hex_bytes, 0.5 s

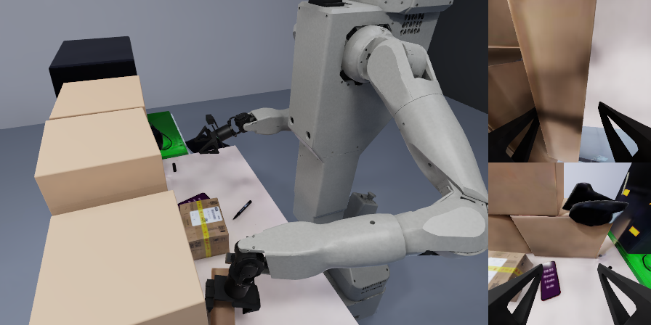R -186 666 1097, -89 35 -31, -33 -1 94, 89. L -44 762 444, -25 97 -1, 96 25 7, 89. Camera 900, 0 56 83, 100 0 0

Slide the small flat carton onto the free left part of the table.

8008008008008008000298048B67FC80080080002E
